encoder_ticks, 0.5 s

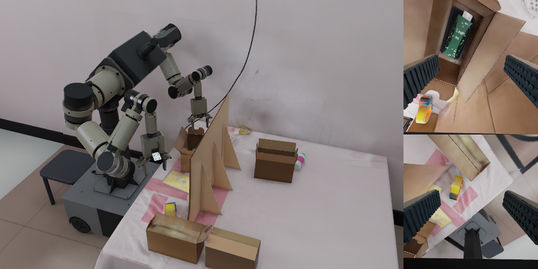R joints -148 -61 47 105 88 -132 -65, 329 -438 382, -1 -1 -100, -69 -72 2, 76. L joints 6 109 99 90 7 -124 38, 308 159 218, 10 -9 -99, 79 61 2, 76. Camera 886 -1413 1325, -28 78 -56, 94 34 0
367,1348,2579,3245,3051,541,1308,76,2111,3292,3175,3067,2125,636,2480,76

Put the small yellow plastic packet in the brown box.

367,1348,2579,3245,3051,541,1308,76,2175,3302,2973,3268,2321,591,2271,75
